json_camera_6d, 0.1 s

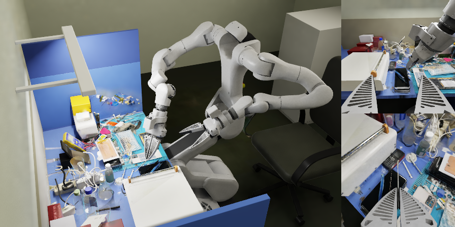R -109 212 1751, -25 96 13, -85 -28 45, 4. L 76 130 1699, -86 50 -4, -34 -52 78, 119. Camera 1228, 0 -83 -56
{"right": {"position": [-0.109, 0.212, 1.751], "rotation": [-0.469, -0.003, -0.883, -0.846, -0.284, 0.451], "gripper": 0.004}, "left": {"position": [0.076, 0.130, 1.699], "rotation": [-0.372, -0.692, -0.618, -0.337, -0.520, 0.785], "gripper": 0.119}}

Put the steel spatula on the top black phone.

{"right": {"position": [-0.102, 0.218, 1.754], "rotation": [-0.474, 0.011, -0.881, -0.850, -0.268, 0.454], "gripper": 0.000}, "left": {"position": [0.076, 0.130, 1.699], "rotation": [-0.372, -0.692, -0.618, -0.337, -0.520, 0.785], "gripper": 0.119}}
